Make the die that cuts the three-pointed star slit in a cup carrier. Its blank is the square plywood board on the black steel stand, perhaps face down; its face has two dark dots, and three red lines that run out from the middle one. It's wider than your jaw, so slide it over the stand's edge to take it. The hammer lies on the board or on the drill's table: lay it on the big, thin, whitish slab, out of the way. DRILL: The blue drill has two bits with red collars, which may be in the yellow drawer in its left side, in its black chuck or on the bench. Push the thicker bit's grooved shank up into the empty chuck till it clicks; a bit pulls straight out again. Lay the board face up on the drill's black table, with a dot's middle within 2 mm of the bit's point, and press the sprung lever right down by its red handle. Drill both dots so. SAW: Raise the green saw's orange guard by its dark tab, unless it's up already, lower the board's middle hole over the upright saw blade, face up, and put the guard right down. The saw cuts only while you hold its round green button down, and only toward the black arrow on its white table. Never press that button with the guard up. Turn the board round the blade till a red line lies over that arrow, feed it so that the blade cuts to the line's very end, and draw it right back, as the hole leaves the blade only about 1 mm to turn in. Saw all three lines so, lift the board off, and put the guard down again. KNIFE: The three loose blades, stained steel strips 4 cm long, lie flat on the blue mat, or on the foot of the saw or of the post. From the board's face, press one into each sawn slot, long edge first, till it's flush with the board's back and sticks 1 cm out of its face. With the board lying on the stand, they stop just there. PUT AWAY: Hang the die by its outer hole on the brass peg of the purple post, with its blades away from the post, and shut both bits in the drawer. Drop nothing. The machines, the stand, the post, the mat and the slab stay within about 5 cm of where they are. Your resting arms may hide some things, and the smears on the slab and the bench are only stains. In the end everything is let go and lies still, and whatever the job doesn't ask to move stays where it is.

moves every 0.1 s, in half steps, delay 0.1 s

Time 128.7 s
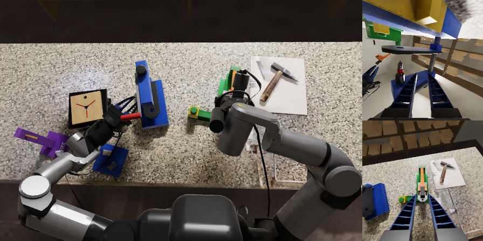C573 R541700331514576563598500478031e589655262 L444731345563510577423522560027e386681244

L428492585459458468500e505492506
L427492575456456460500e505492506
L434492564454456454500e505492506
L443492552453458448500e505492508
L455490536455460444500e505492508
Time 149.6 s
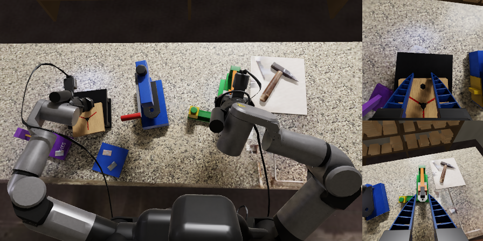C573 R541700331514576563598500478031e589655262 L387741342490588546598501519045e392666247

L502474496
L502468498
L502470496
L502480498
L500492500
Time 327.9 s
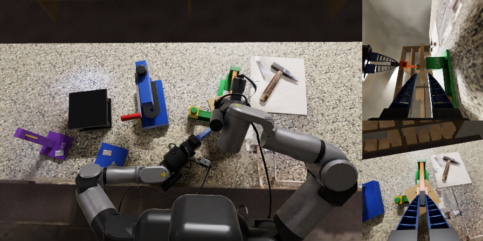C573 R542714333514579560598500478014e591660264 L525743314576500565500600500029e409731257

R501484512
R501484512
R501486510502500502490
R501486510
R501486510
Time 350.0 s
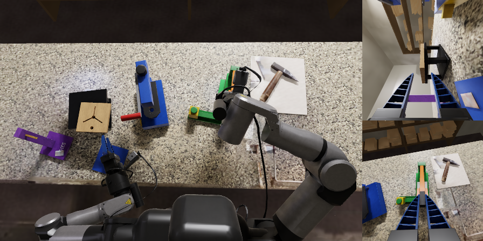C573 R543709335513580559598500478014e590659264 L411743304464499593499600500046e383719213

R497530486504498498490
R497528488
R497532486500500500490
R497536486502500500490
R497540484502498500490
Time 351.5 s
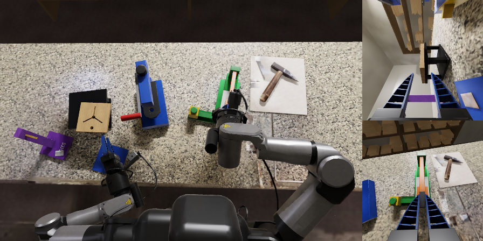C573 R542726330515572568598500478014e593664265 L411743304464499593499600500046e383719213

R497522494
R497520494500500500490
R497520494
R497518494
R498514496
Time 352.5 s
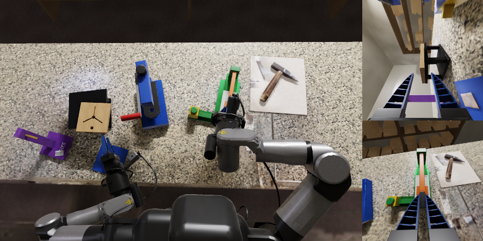C573 R541731329515570570598500478014e593667266 L411743304464499593499600500046e383719213

R498514496
R498514496
R498514496500500500490
R498514496
R498512496
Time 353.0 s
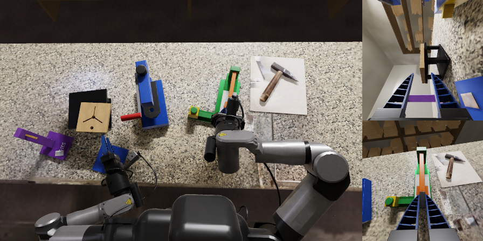C573 R541733329515569571598501478014e593668267 L411743304464499593499600500046e383719213

R498514496
R498516496
R498516496
R498516496
R498516496
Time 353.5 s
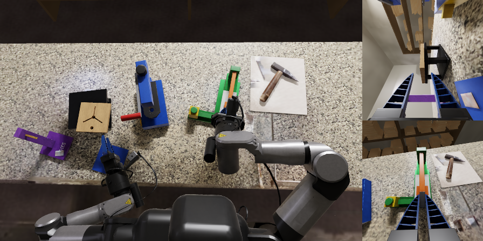C573 R541733329516568571598501478014e593668267 L411743304464499593499600500046e383719213

R498516496
R498514496
R498514496
R498516496
R498516496
R498514496
R498514496
R498516496
R498516496
R498516496
R497514494498500498519
R497514494498500498519
R499512494498498500515
R502506498
R504504498
R502504498
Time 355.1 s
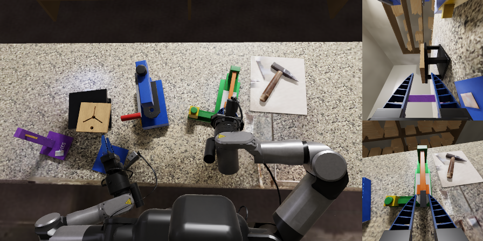C573 R541734329515568571598501479031e592668267 L411743304464499593499600500046e383719213

R502504498
R502504498
R502504498
R502504498
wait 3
R497482486e498488498
R490450461498502500500e497470490
R486434457e497464486
R488456479e499478490
R496484496
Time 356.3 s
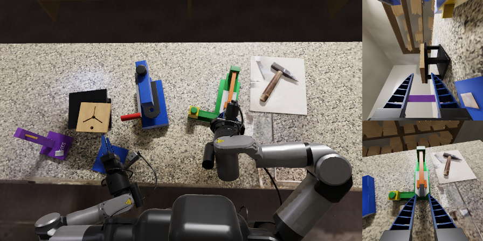C573 R540728322516570570598500478031e592665266 L411743304464499593499600500046e383719213

R500496500
hold
hold
hold
R498496500
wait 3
L502500502e500498502
L507500509498506504500e496492504
L516500521495514509500e493480507
L523498528493520513500e489468511
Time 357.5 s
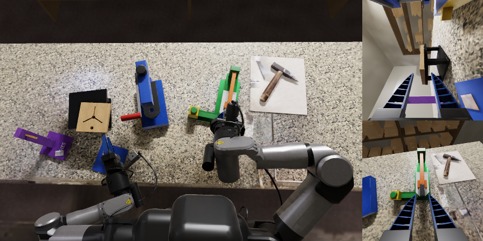C573 R540726322516569570598500478031e592664265 L412743305467500594498600499046e382718214

L529500531492524517500e487460515
L535502535490530523500e486452519
L540504537488534525500e486442519
L539510535484536528500e488434521
L539516531483538532500e490428523
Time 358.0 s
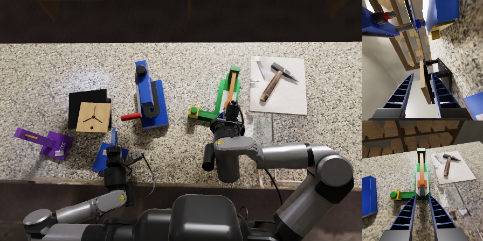C573 R540726322516569570598500478031e592664265 L422745313492506599479597492046e379706218

L536522523481540534500e494422523
L530528515477540534500e500416522
L521532508473538537500e504412520
L510532499471536539500e510412519
L499532490471534537500e516410517
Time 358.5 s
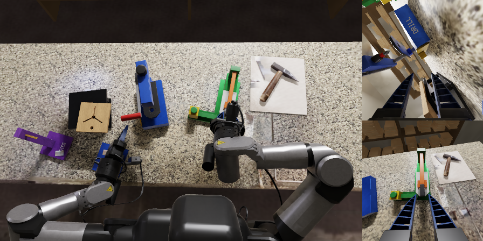C573 R540726322516569570598500478031e592664265 L430753316522530593447584485046e379685223

L486530483469532537500e521412514
L476528478469528537500e527414510
L467520473469526537500e533416509
L458520462467522535500e537420507
L450508462469518533500e540426502
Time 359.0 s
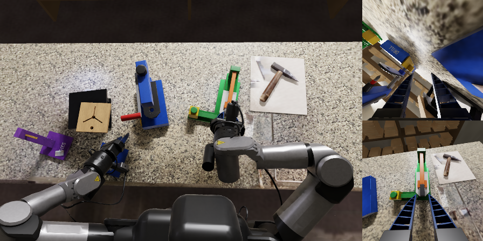C573 R540726322516569570598500478031e592664265 L426761310530564571420557483046e386664226

L448498463471514531500e542432500
L451490464473512529500e542440498
L453486466476510526500e540448496
L455484468480508522500e536456497
L461482471482504520500e534462497
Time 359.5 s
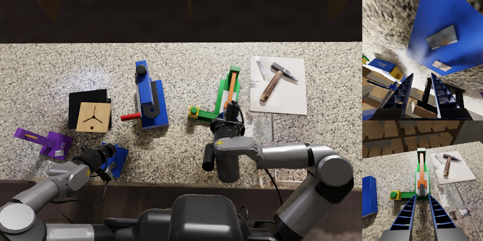C573 R540726322516569570598500478031e592664265 L414761299518586548406530482046e395648226

L470482477483500514500e530468497
L476486484489504511500e522480498
L485492491495502507500e512488497
L494494499e506494497
L498496500
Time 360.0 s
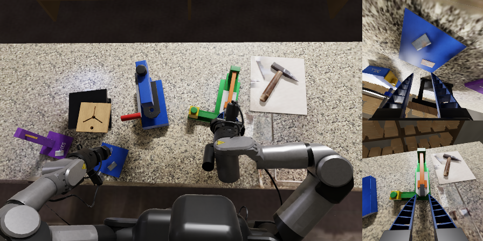C573 R540726322516569570598500478031e592664265 L409758294510592539404519481046e401642225

hold
hold
hold
L503502492494512505500e500500500
L502506478484538518500e494506503
L486504475479554530500e488510503
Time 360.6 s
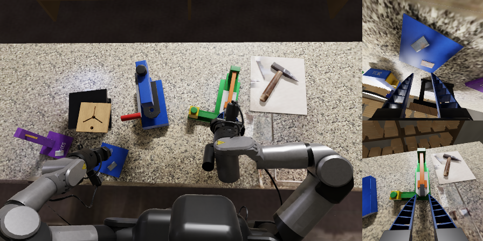C573 R540726322516569570598500478031e592664265 L409758292510594534402514489046e401642225

L476498484484542528500e490510501
L486496497495518513500e496504500
L498496504
L500498504
hold
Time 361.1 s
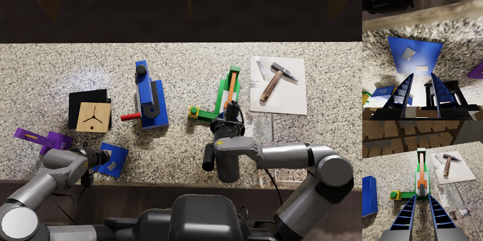C573 R540726322516569570598500478031e592664265 L406759289503597524401500512046e399644225

hold
hold
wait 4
L500508502
L500516502
L502518500
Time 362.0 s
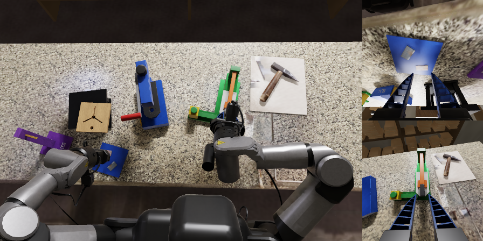C573 R540726322516569570598500478031e592664265 L406759289503597524401500511046e399644226

L502516500
L502516500
L502514500
L502512500500502500500
L500508502
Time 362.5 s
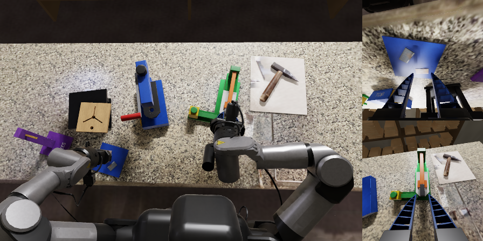C573 R540726322516569570598500478031e592664265 L406763290503597524401500512046e399645230

L500508500
L500510500
L502508500
L502508500
L500508502
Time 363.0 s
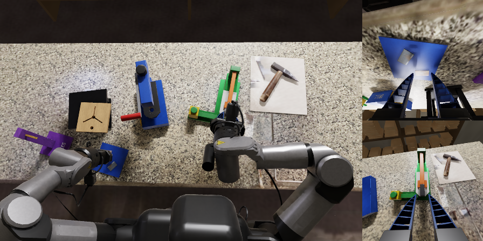C573 R540726322516569570598500478031e592664265 L406765290503597524401500512046e399646231

L500506500
L500506500
L500508500
L500510500
L502510502
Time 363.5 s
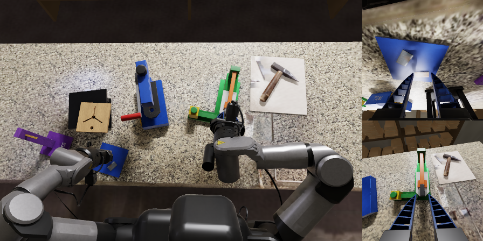C573 R540726322516569570598500478031e592664265 L406767290503597524401500512046e399646233

L502510502
L500510500
L498506498
L498504498
L500504496
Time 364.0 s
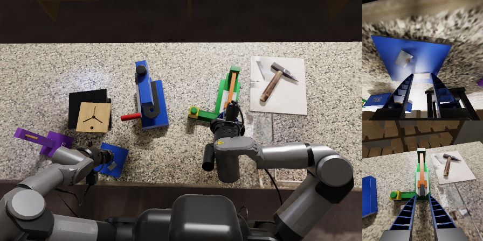C573 R540726322516569570598500478031e592664265 L407768291503597525401500512046e399647234

L500504496
L499504494
L499504494
L499504494
L499504494
L499504494
L499504494
L499504494
L499504494
L499504494
L499504494498500500495
L499504494498500500495
L499504494498500500493
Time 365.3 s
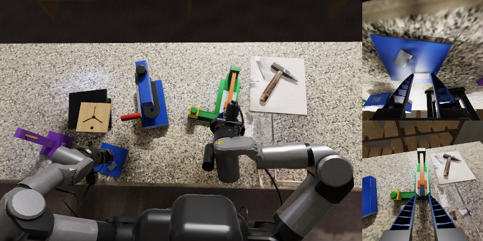C573 R540726322516569570598500478031e592664265 L406768291503597525401500512044e399647235

L501504494498500500493
L501504494498500500493
L499504494498500500493
L499504494498500500495
L499502494498500500495
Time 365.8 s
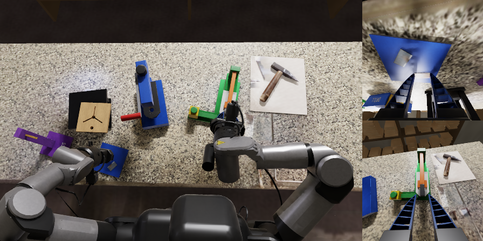C573 R540726322516569570598500478031e592664265 L407768292503597525401499512039e399647235

L499498492498500498506
L499492492
L500488496
L502484500
L502486500
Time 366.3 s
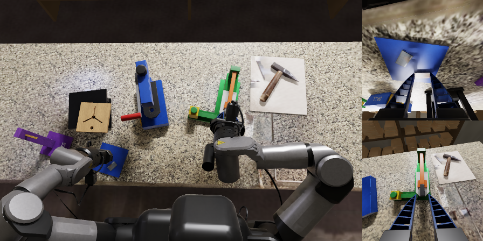C573 R540726322516569570598500478031e592664265 L406767290503597524401500512039e398647232

L502488500
L500488500
L500488498
L502480498
L502474498
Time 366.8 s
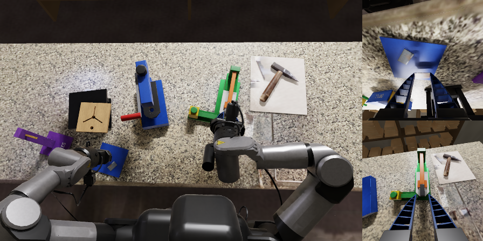C573 R540726322516569570598500478031e592664265 L406764290503597523401501512039e399646230

L500480500
L500480500
L502474496
L502478500
L502490500
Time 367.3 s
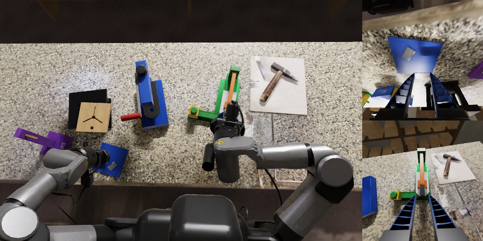C573 R540726322516569570598500478031e592664265 L406758289503597524401500512039e399644226

L502498500
hold
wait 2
L502500502e500500500
L511502507502496496500e494506503
L521506512501492490500e486514505
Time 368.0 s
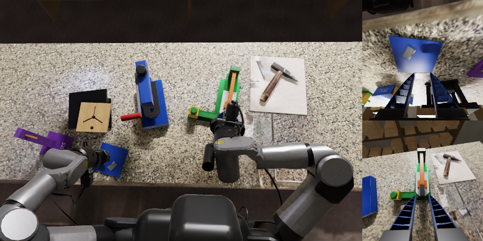C573 R540726322516569570598500478031e592664265 L407758289504597524401501511039e399644225

L532508519501488486500e481522508
L540508524500482480500e475530508
L549506530500480476500e469540509
L553504535499474472500e465548507
L558500541499470468500e463554507
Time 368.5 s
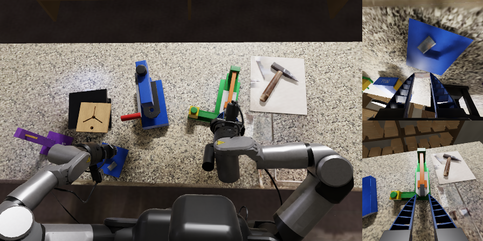C573 R540726322516569570598500478031e592664265 L417759295516595525402518496039e393651227

L562496542499466464500e462560506
L562490544498462460500e464566501
L559482547496460456500e464572499
L551474550494458454500e468578497
L543468550491454451500e469584493
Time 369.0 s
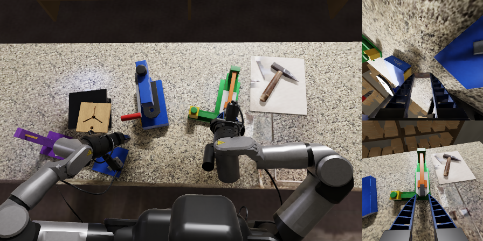C573 R540726322516569570598500478031e592664265 L432757306539586532421549463039e384668227

L537458553491452449500e475586488
L519454550487446443500e480588482
L504456546485448443500e486588477
L490454543483448443500e492588475
L474454541483448441500e497586470
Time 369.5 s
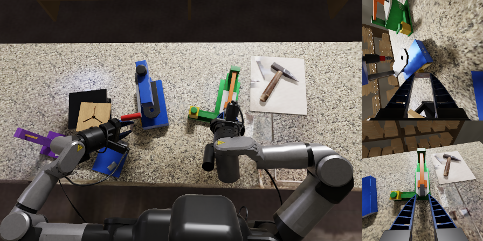C573 R540726322516569570598500478031e592664265 L438745319560564547484568428039e379692222

L459456534483450441500e503584468
L448462527481450442500e509580465
L438468520481452444500e513576465
L431476512481456446500e517570464
L426482505483460447500e519564464
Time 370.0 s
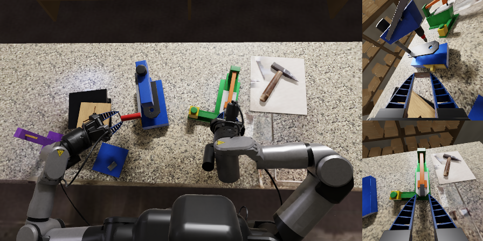C573 R540726322516569570598500478031e592664265 L427736325563544564543548424039e380710215

L426488499483462451500e521556466
L429494493484466453500e521550468
L435498490488470459500e521542472
L443500489491474465500e520536474
L453502488491480473500e516528480
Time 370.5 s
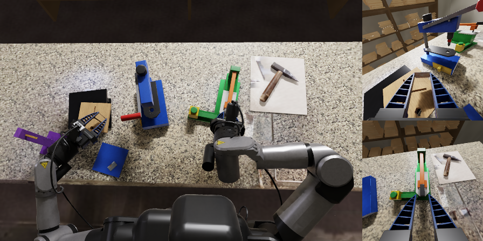C573 R540726322516569570598500478031e592664265 L408734324556527579580510440039e385723207

L465504489494486480500e513518487
L479504494497492488500e507510491
L492502497497498494500e502504498
hold
hold
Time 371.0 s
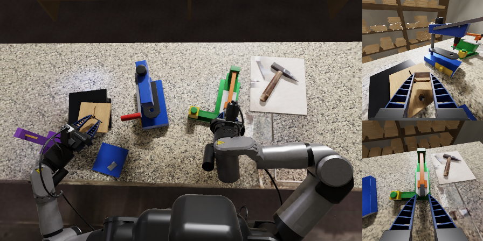C573 R540726322516569570598500478031e592664265 L403734322553524581584500445039e387727204

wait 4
L500506500
L500510498
L500514498
L500510498
L502510498
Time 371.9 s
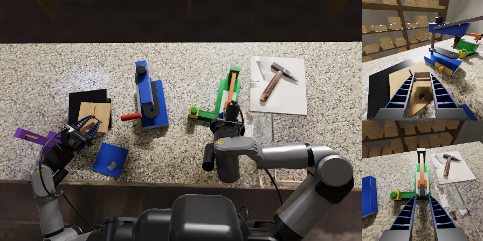C573 R540726322516569570598500478031e592664265 L403735322553524581584500445039e388727204

L502510498498500502500
L500512498
L500512496
L500512498
L500512498
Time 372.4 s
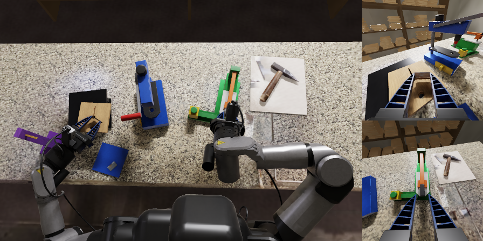C573 R540726322516569570598500478031e592664265 L403737322553525581584500445039e388728204

L500510498
L500508500
L500508500
L500506502
L500504502
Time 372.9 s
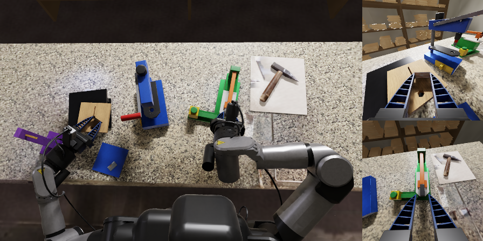C573 R540726322516569570598500478031e592664265 L403738322553525581584500445039e388728204

L502504502
L500504502
L502504502
hold
L502502502
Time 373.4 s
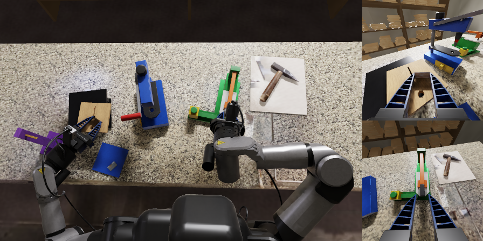C573 R540726322516569570598500478031e592664265 L403739322553525581584500445039e389729204

L502502502
L502504504
L502506502
L500508502
L500506500
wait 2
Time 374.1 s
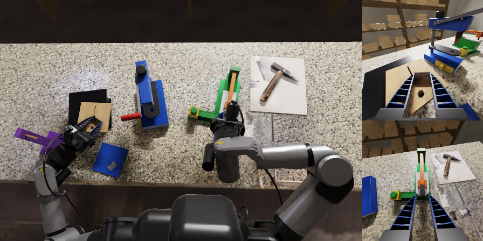C573 R540726322516569570598500478031e592664265 L404740323553525581584500445039e389729204

hold
L500504500
L500506500
L500508500
L500510500
L500506500
L500506500
L500506500
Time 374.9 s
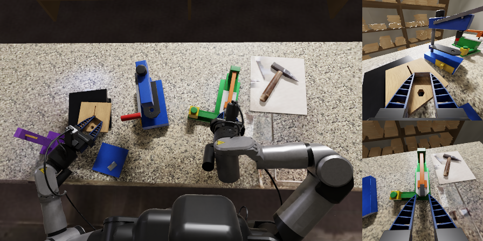C573 R540726322516569570598500478031e592664265 L404740323553525581584500445039e389730204

L500506500
L500506500
L500506500
L500506500
L500504500
L500504500
L500504498
L500504498
L500504498
L500504498
L500502500500500502514
L500500500500500502508
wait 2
L502490498
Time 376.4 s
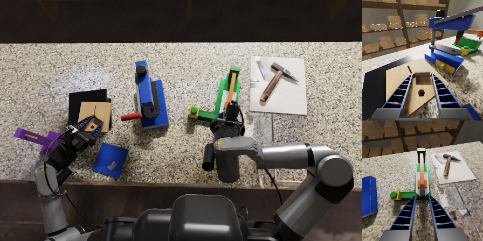C573 R540726322516569570598500478031e592664265 L404740323553525581584501446047e389729205

L502478498
L500468500
L498466502
L500476502
L500486500
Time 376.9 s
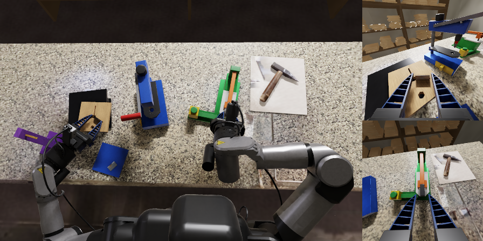C573 R540726322516569570598500478031e592664265 L404736323553526581584501445047e388727204

L500492500
L500492502
L500492502
L500492502
L500492502
L500492502
L500494502
L500496500
hold
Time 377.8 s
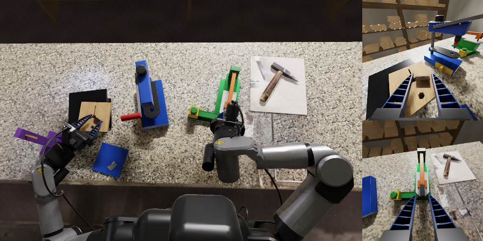C573 R540726322516569570598500478031e592664265 L404735323553525581584501445047e387727204

hold
hold
hold
L503500506500500498471
L505500510500500500471
L505500508500500500483
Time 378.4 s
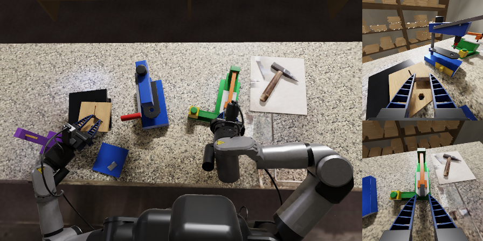C573 R540726322516569570598500478031e592664265 L404735323553525581584500445021e387727205

L505502508
L507502509
L505502510
L501504506
L498508502
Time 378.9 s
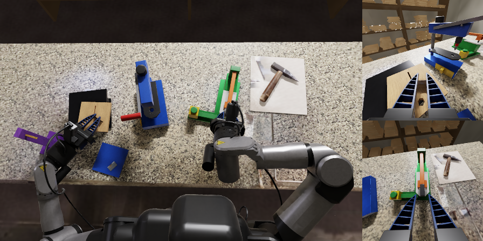C573 R540726322516569570598500478031e592664265 L405735325553525581584500445019e387727206

L500510500
L500512500
L500512500
L498510500
L498512500
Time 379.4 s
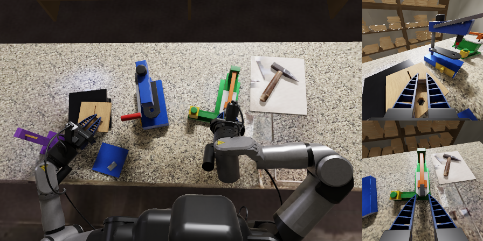C573 R540726322516569570598500478031e592664265 L405737325553524581584501445019e388728206

L500514500
L500512500
L500512500
L500514500
L500516500
